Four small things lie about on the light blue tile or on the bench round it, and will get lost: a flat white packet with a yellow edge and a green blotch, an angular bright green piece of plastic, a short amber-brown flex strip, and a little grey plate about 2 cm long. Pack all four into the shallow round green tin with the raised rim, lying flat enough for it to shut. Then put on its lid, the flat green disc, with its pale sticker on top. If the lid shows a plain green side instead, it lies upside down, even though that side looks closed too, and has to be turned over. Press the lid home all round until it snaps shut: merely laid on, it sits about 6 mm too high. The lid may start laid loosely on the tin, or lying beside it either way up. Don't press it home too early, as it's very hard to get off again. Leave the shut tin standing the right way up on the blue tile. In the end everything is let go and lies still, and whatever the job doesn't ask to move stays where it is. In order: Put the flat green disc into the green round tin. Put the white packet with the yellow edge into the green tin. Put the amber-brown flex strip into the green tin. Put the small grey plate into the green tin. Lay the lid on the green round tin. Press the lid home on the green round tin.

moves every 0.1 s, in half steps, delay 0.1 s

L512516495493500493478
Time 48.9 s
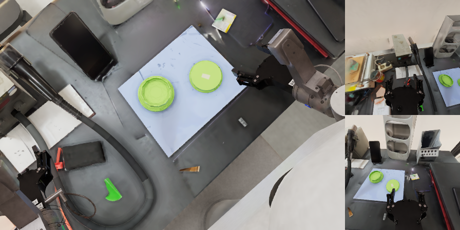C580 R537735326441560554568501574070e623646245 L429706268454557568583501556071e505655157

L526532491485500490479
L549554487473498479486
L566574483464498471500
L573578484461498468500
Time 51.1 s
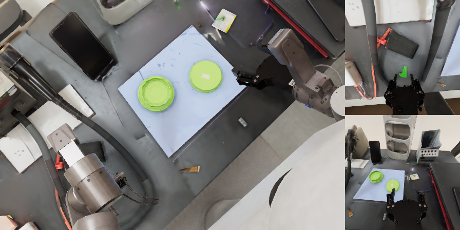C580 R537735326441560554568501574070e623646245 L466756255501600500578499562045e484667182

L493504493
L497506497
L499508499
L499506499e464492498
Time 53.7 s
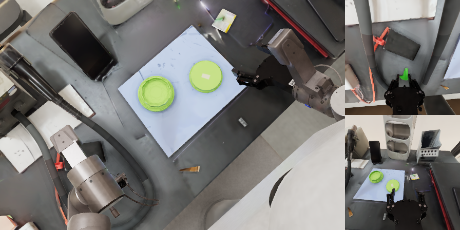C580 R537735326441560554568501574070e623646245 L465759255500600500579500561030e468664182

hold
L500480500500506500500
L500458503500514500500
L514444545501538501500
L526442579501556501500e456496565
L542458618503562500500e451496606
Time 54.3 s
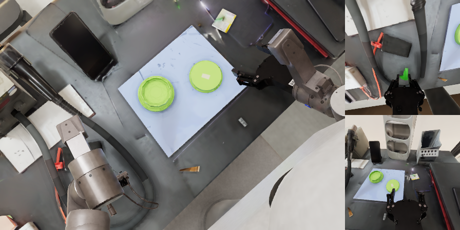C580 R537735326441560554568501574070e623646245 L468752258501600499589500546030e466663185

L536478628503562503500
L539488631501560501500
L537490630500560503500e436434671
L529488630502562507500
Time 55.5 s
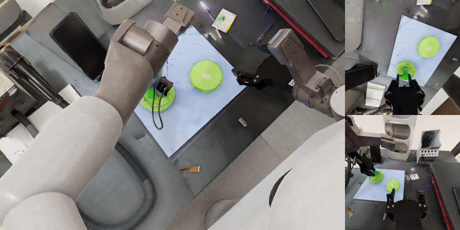C580 R537735326441560554568501574070e623646245 L487749311500600500588500452030e460637251

hold
hold
L497504497
L495508493
L497510492
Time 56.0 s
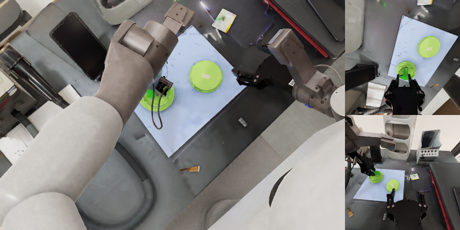C580 R537735326441560554568501574070e623646245 L486749311499600500587501452030e460638250

L498510490
L498508493
L498504496
R499504507502492491486 L500504497499500499514
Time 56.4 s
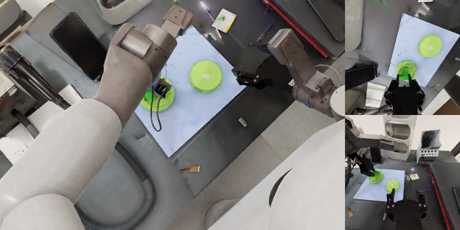C580 R537735326441560554568501574070e624647247 L486750310499600500587501452030e459638250

R497506513505484483486 L498504496499500499507
R490506529508472467490 L497502497
R485510538510462455500
R480506549514456454500 L501490499
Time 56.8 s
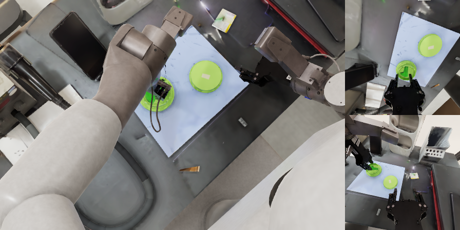C580 R538738328446570547555488582056e625648253 L486750310500600500587500451038e459638250

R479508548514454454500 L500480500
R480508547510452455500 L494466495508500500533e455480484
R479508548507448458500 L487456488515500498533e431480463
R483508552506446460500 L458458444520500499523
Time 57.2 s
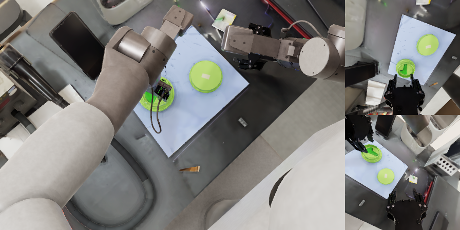C580 R535741336458583535518469594056e626652274 L486746309500600503588502452056e453636246

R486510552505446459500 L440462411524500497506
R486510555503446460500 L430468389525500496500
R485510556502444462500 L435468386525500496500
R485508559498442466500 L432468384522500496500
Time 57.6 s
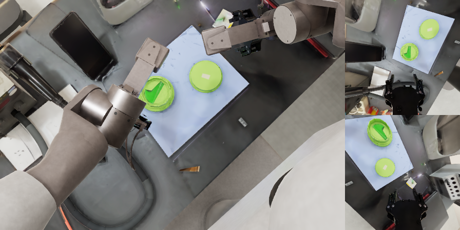C580 R533745343473594521471471591056e620651300 L473739293501598522588510453069e434632223

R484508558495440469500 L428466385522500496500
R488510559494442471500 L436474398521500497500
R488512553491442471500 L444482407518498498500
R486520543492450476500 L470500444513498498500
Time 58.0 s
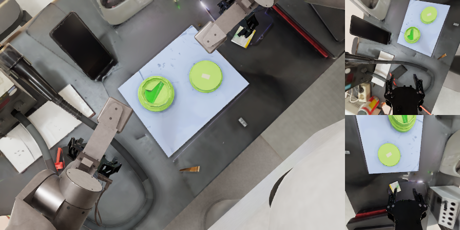C580 R532748351489599507430487570056e607649317 L460733273502592538587517454069e424622197

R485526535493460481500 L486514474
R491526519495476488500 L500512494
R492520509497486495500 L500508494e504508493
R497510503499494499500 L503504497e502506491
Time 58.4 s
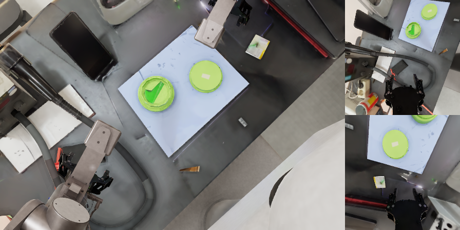C580 R531754357500600500414500550056e594649323 L457734268503591542588518456069e423620189

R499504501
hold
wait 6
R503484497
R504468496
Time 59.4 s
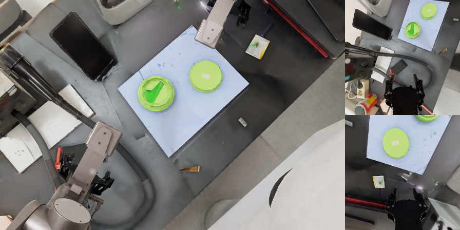C580 R530754357500600500413500550056e594649323 L457734268503591542588518456069e424620189

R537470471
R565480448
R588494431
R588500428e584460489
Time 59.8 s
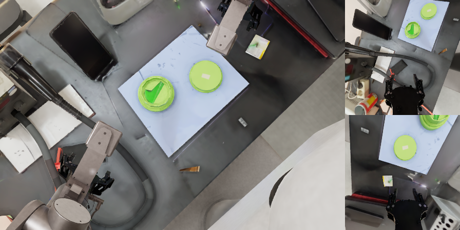C580 R539748348499600501413499550056e605645322 L457734268503591542588518456069e424621189

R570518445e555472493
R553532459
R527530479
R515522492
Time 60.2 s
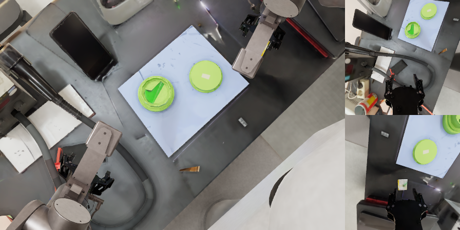C580 R548752341499600500413499550056e614642320 L457734268503591542588518456069e424621189

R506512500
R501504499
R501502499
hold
